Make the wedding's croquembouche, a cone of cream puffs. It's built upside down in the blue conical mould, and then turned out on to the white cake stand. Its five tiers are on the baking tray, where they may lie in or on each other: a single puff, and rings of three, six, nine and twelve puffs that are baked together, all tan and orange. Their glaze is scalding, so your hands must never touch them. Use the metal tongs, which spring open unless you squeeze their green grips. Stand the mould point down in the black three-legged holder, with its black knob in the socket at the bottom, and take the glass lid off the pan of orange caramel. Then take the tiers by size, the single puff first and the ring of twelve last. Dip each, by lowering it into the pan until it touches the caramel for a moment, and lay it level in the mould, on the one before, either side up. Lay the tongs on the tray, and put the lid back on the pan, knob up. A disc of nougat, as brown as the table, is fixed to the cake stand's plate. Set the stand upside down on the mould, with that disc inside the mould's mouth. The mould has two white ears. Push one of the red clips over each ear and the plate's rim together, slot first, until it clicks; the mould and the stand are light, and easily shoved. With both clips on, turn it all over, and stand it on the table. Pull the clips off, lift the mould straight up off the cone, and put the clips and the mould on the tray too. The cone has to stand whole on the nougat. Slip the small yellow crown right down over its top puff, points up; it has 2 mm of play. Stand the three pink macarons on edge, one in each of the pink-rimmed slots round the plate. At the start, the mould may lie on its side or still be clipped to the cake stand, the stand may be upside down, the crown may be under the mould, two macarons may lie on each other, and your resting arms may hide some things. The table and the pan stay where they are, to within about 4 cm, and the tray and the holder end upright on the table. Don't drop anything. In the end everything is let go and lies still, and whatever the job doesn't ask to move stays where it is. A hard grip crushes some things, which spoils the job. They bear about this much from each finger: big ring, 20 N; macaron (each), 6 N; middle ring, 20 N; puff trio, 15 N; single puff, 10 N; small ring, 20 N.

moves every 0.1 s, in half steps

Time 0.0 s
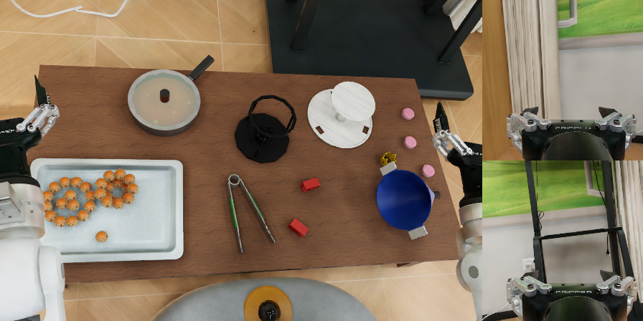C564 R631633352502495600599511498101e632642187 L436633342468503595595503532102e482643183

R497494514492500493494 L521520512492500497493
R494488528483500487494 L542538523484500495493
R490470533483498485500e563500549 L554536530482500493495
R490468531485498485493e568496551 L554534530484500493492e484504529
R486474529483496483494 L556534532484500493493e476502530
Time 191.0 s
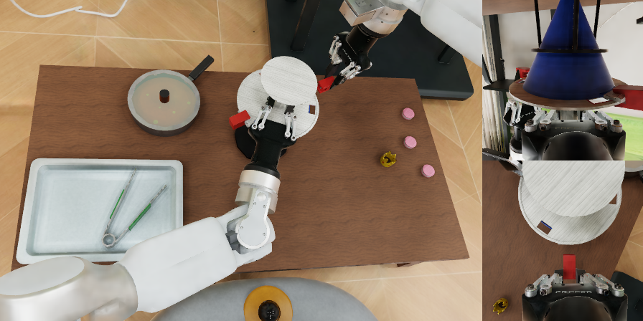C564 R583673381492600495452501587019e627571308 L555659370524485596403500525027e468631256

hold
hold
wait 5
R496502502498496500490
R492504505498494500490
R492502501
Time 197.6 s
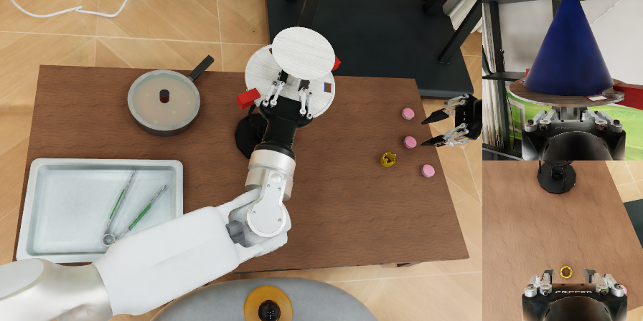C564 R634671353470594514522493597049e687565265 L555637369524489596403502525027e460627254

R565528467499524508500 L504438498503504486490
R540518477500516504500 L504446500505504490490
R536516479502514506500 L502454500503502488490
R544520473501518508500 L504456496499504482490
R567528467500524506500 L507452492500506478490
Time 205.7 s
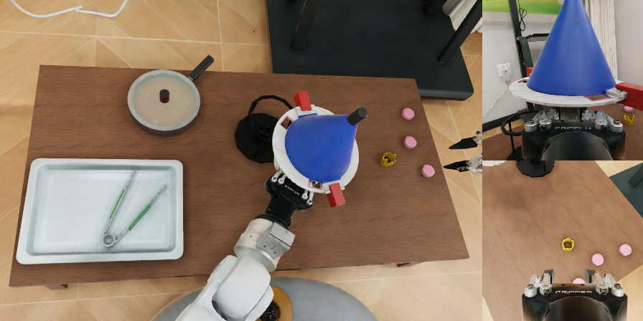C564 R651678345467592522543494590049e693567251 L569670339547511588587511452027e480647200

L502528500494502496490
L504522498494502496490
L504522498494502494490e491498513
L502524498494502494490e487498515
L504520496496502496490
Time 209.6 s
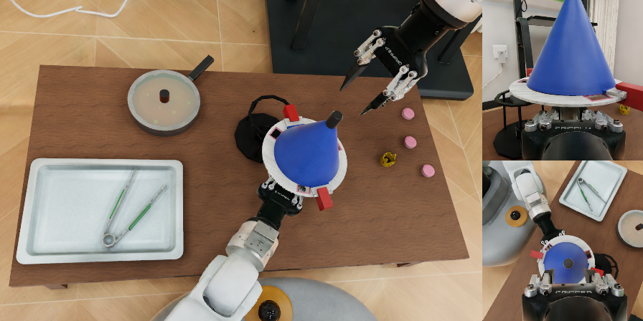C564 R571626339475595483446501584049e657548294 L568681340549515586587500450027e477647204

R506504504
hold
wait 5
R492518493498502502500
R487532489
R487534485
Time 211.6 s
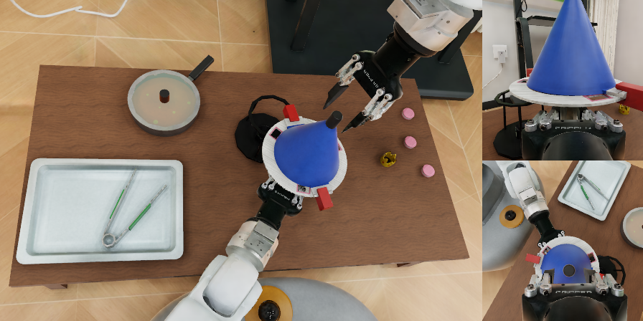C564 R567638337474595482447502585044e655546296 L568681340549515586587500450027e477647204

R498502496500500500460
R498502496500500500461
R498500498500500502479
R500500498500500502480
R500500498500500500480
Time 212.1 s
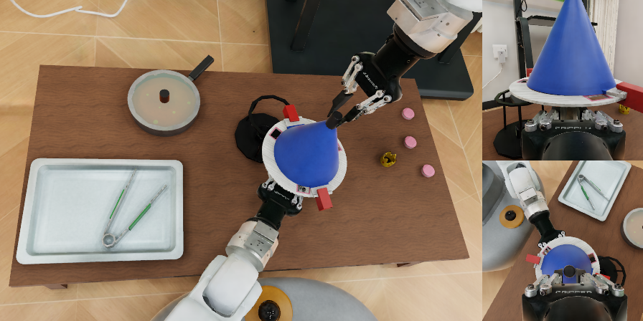C564 R567638337474595482447502585020e655546296 L568681340549515586587500450027e477647204

Re496492500
hold
hold
hold
hold
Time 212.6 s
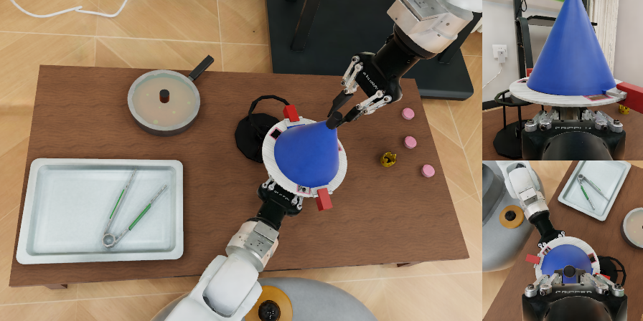C564 R567638336474595482447502585020e655545295 L569681339549515586587500450027e477647204

L500498500500498500514
L500498500500498500509
L500502500500500500506
R498498502 L498510498
R498498504 L498510500
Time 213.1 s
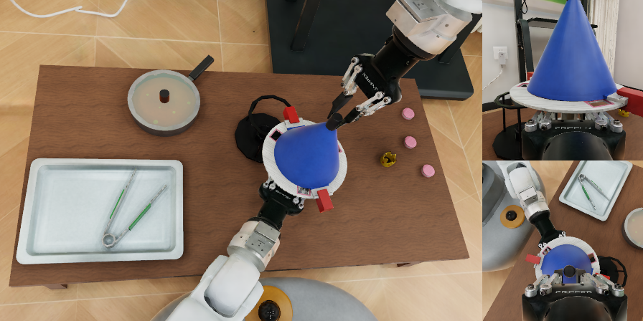C564 R567638336475595482447502585020e654545296 L569680340549514586587500451035e478647204

L498506500
L496502496498500502520
L495500490500500502520
L480492466500500500514
L470492444
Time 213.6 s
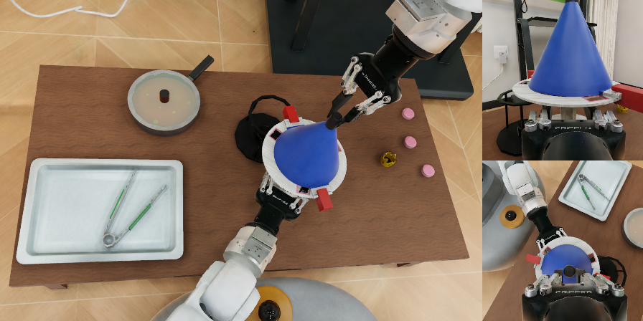C564 R567638336474595482447502585020e654545296 L566680335549515586587500450055e475645201

Re496484498 L470492446
Re494482498 L472490446
R504500500 L466486441
L470490446
R504506494500514500490 L468488450500502500500
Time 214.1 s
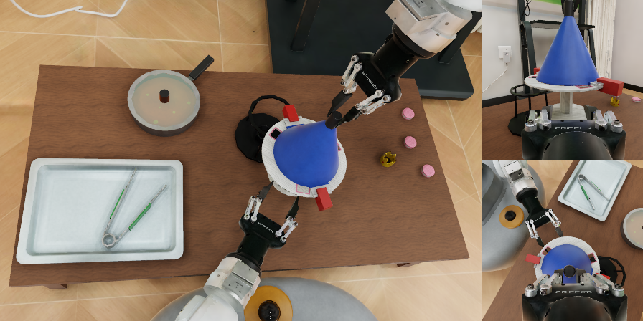C564 R567638337474595483449501586020e654543295 L558678321549515586587500450055e465638190

R509510491500528500490 L460484449498504502500
R511508489498524500490 L465490459
R511508489498524500490 L460482475493510510489
R509510489500530500490 L445474484489520515489
R509508487500522500490e515486485 L450468498495516514493
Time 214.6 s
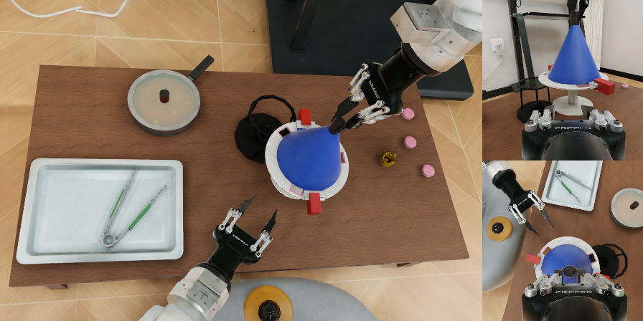C564 R569640335471595490472502596020e660544291 L547675313556525579581503442046e449627187

R507508484498522500490e513484485 L452468501493516514500
R513510489498530496490 L446470494487520515500
R513510491498522498490 L452468504495514514500
R509510489500524500490 L469474506495518516500
R509512487500534500490e509468481 L474486500487524519500
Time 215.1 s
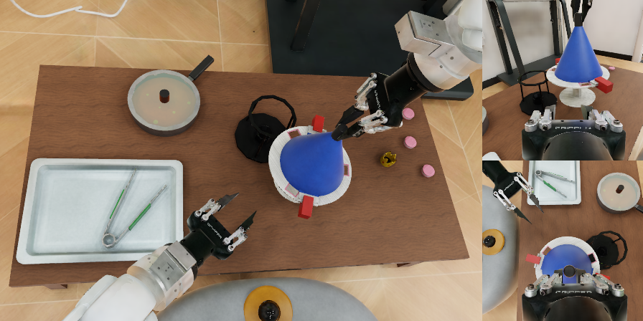C564 R571643333470595497497503600020e664542288 L537671311564541565570506428045e435615193

R511514481498536500490e489424479 L477480514488526521500
R523514486500536494490 L491484513488526521500
R525514488500536494490 L505490516488526521500
R521516483500536496490e479442484 L513496517486526521500
R521516483500536496490e481450487 L521500520486524521500
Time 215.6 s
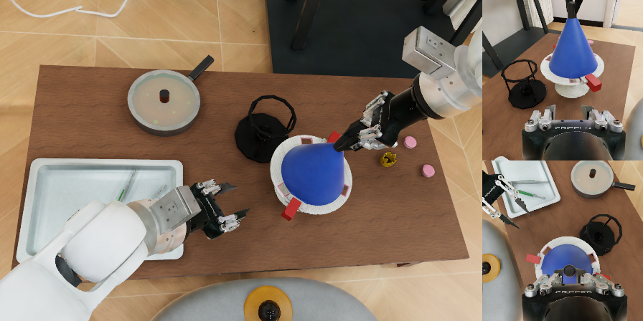C564 R574646330471595507532503595020e661528284 L536670313566562542549507413045e431612211

R523516486500536494490 L524502522486526521500
R521516485498538496490 L531504520487526519500
R517514483498538498490e490478493 L530506524486526521500
R515514485498538498490e478466494 L533508520484526521500e506448645
R521514487500536494490 L532506524486526521500e494392668
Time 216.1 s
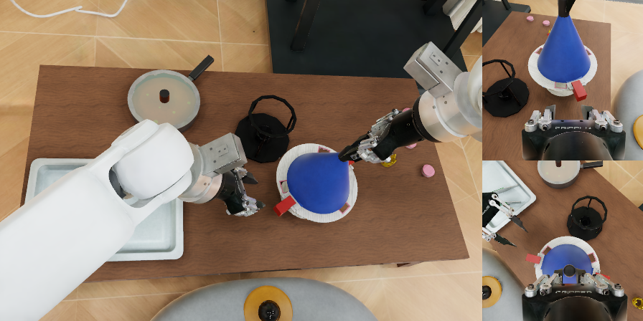C564 R577649328477596515563503578020e659523282 L545672316561577516526499403045e436610240

R521516487500536496490 L516514523488526525500
R515514487500530498490e470466498 L513516519490522523500
R513510489500522498490e462460499 L511512513491516517500
R521508493500524494490 L501506510495508510500
R521510493500528496490 L496504506
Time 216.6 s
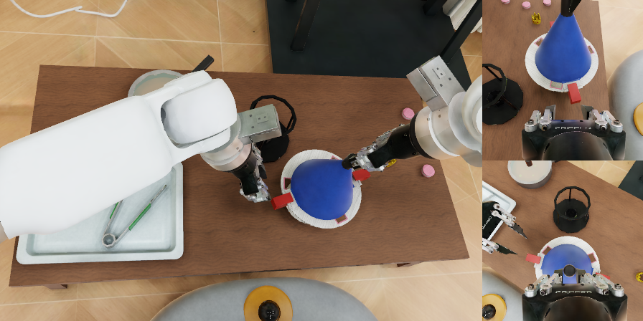C564 R580652325482596520581503559020e654518282 L548674319552586502513495401045e439592264

R517510491500524496490
R517510489498524496490 Le497474510
R517512489498526498490 Le497468514
R515512491500526498490 L494500504
R513508493500516498490
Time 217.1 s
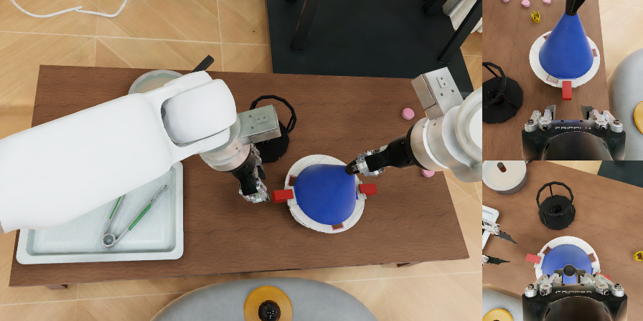C564 R582654324488597523592502540020e652518283 L548675319551586502512495401045e439589266

R506504494
R506502500
R508500501
R508500501
R508500501
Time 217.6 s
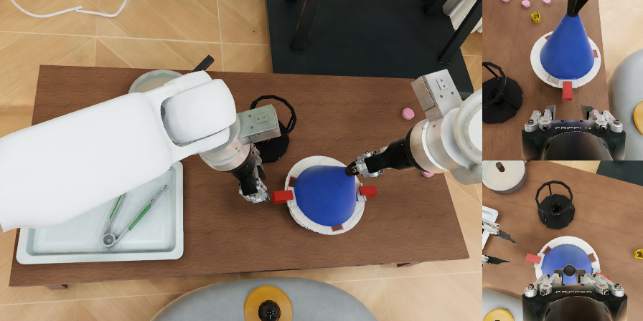C564 R582654323488597523592502539020e652518284 L548675319551586502513494401045e439589266

R506502500
R504500500
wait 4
R500506500
R500512500498500498490
R500514500
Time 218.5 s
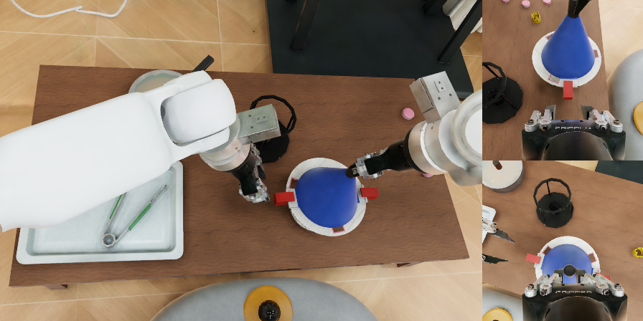C564 R583656323489597522592501539020e651518284 L548675319551586502513494401045e439589266

R500512502e511524509
R500510504e520528507
R498508502
R498506502
R500500500
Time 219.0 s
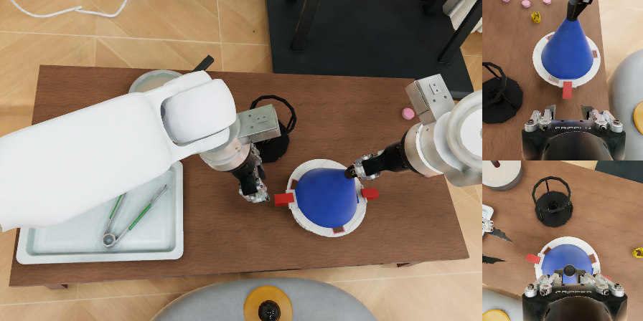C564 R583657323490597523592500539020e653521286 L548675319551586502513494401045e439589266

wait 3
R500504500
R500506500
R500506500
R500506500
R500506500
R500506498
R500506498
R500506498
R500506498
R500506498
R500506498 L518524501504502498500
R500506498 L532546502506504498500
R502506498 L527542492
R502506498 L523534494500504500500e517500519
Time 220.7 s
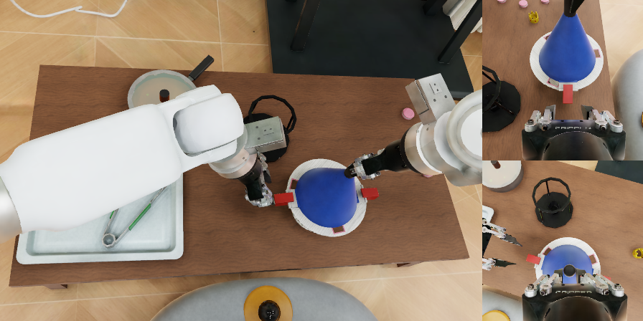C564 R583657324490597523592501539020e653521286 L553681320552585503511497401045e442592268

R500506498 L522532502504502498500e517494521
R500506498 L518534497
R502506498 L512526497500502500500
R502506498 L514520497
R500506498 L510520497
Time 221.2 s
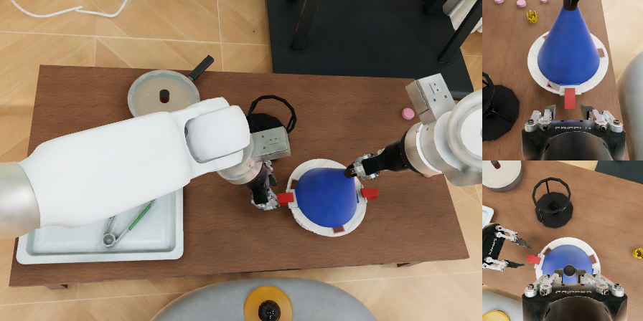C564 R583657324490597523592501539020e653521286 L557687320553585504510499400045e445592271

R500506498 L510518497e513488517
R502506498 L510516497e513482519
R502506498 L506514500
R502506498 L506514498
R502506498 L506510498
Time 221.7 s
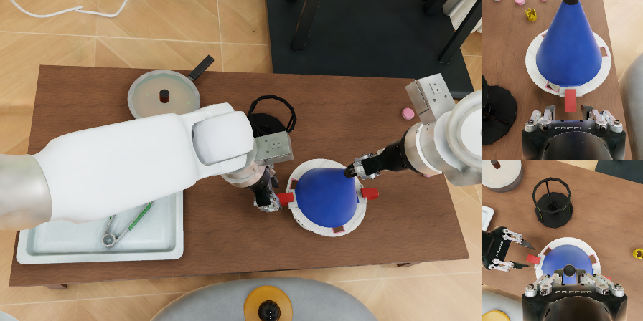C564 R583657324490597523592501539020e653521286 L559690321553585504510499400045e448591274

R500506498 L504508496500502500465e507492511
R500506498 L504504496500502500465e505490508
R502506498 L500502498500500502476
R502506498 L502500500500500500491
R502506496 L502500500500500500491
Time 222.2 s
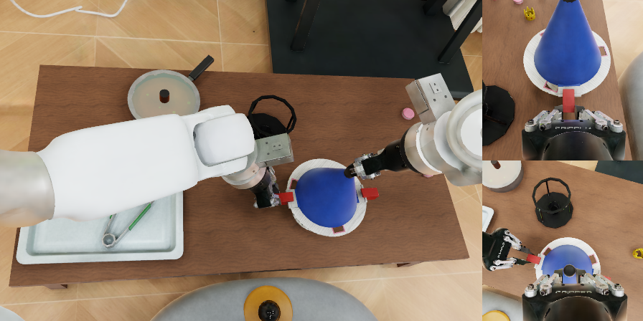C564 R583657324490597523592501539020e653521286 L559691320553585504509499400020e448590275

R502506496 L502500500500500500492
R502506498
R502506498
R502506496
R502506496
R502506498
R502506498
R502506496
R502506496
R502506498 L488500497
R502506498 L478500496
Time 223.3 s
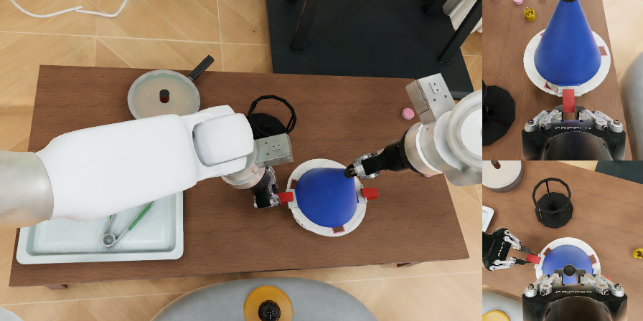C564 R583657324489597523592501539020e653521286 L558691320553585504509499400020e448589275

R502506496 L478500496
R504506498 L480500497
R504506498 L484498497e494474504
R504506498 L484498495e494472506
R504506498 L480498499
